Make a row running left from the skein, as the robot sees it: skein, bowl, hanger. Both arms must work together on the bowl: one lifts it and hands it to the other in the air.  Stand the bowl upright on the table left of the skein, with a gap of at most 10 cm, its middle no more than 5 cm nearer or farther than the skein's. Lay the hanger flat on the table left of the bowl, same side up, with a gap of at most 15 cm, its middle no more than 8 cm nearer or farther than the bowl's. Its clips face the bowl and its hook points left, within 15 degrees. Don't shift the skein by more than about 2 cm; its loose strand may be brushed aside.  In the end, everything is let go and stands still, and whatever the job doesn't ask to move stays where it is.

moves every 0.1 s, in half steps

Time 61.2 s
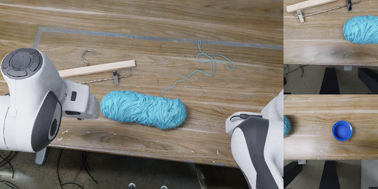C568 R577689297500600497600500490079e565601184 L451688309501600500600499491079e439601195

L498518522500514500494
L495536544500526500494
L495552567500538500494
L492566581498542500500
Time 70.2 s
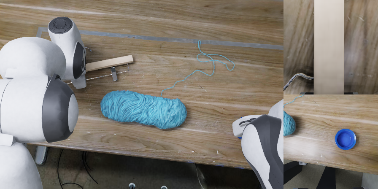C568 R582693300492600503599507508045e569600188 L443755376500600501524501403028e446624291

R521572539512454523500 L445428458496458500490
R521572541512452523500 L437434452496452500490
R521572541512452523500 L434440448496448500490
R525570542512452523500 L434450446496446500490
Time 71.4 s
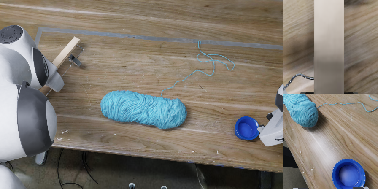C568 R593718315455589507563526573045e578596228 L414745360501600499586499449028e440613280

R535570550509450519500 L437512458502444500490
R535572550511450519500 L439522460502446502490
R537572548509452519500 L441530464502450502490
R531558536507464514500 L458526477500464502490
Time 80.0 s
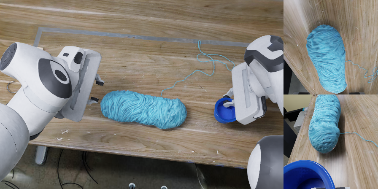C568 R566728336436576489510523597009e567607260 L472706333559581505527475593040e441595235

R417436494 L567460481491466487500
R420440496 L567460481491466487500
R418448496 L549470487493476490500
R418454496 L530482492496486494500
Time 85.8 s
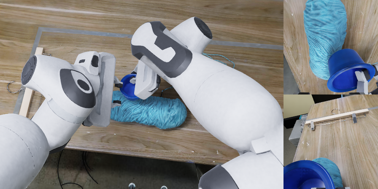C568 R494715350437577489509522597009e549609259 L487705331563577511508480598040e443595233

L535544512504502506500
L531540512504504504500
L527536510504504504500
L519530511506504504500
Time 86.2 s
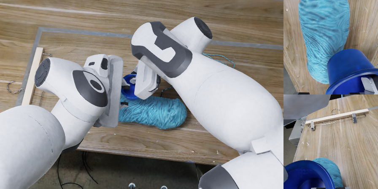C568 R494715350437577489509522597009e549609259 L492711332562578511508480598040e446595239

L515524509506504504500
L511518507506504504500
L510516505504502502500
L510514505
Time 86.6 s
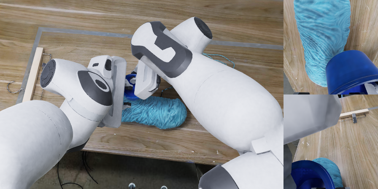C568 R494715350437577489509522597009e549609259 L494713332562578511508480598040e448596242

L510514505504502502500
L508512505506504504500
L506510504506504504500
L504506504506504504500
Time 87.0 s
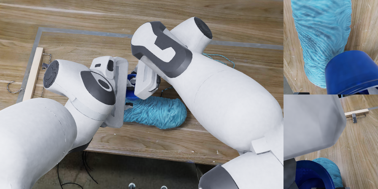C568 R494715350437577489509522597009e549609259 L495715333562578511508480598040e449596244

L502504502506504502500
L502502502504502502500
hold
L500502502504502502500
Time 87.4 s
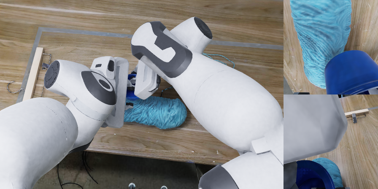C568 R494715350437577489509522597009e549609259 L495715333561578511508479597040e449596244

hold
hold
hold
L498500500502500500460
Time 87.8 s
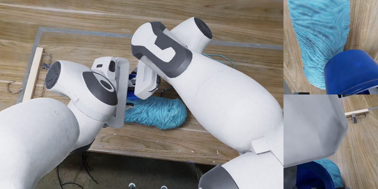C568 R494715350437577489509522597009e549609259 L496715333561578512509478597033e449596244

L498500500500500500460
L498500500500500500475
L498498502500500500490
L498498502500500500490
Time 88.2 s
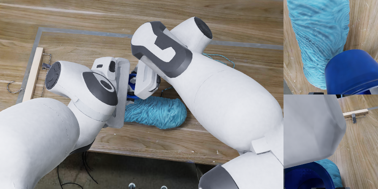C568 R494715350437577489510522597009e549609259 L496715333561578512510477597011e449596244

L496498502500500500490
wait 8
R500502500500500500524
R500502500500500500524
R500502500500500500523
L504500496
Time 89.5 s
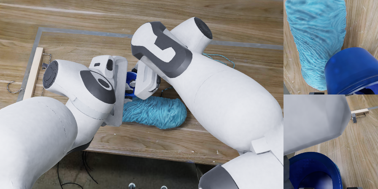C568 R494716350437577489510522597034e549609259 L494715334561578513509477597010e449596245

L509502491
L509502489
L509502489
L507502491
L506502494
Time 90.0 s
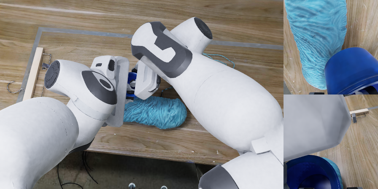C568 R494716350437577489510522597034e549609259 L495715334561578513510477597010e449596245

R510486503 L502502494
R522472504 L500502496
R537458508 L498502496
R551444509
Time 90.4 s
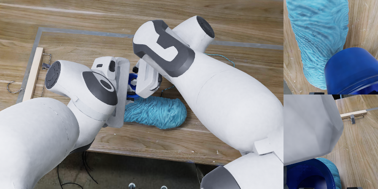C568 R495713351436577490510521597034e550609259 L495715333561578512510477597010e449596245

R565436506 L470502500
R572434501 L442502502
R576438497 L416502502
R578442493 L402500503500500496491
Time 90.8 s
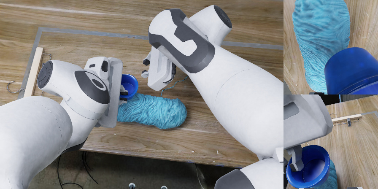C568 R504705353436576491510521597034e554606256 L488717333560579511509479597010e448596245

R580448491 L400498501
R581450488 L402494499
R583452488 L404494497
R583452488 L408496496504502496491
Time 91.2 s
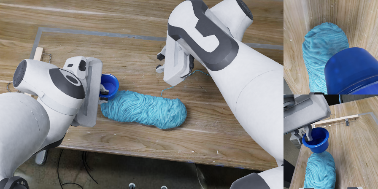C568 R515698354436576490510521597034e558604253 L473718334561578511509480598010e445596245

R561464488 L412502496504502496491
R539476487 L416510496504502496491
R519488485 L422524497506502498491
R511496485 L428540499
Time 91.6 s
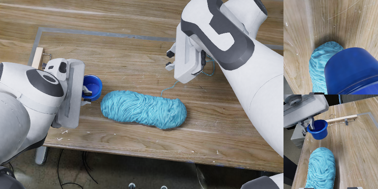C568 R520695353436576490510521597034e560602251 L461720334562577512508479598010e442597246

R507498487 L434558501
R506498494 L438572502
R504496498 L444580508
R504498500 L447582516
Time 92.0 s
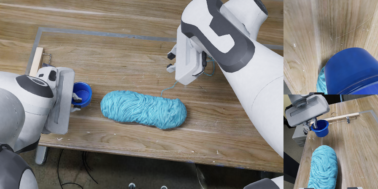C568 R521694352437577489509522597034e560602250 L452729331562578511509480598010e442599254

L453586521
L459584523
L471564522
L479558521
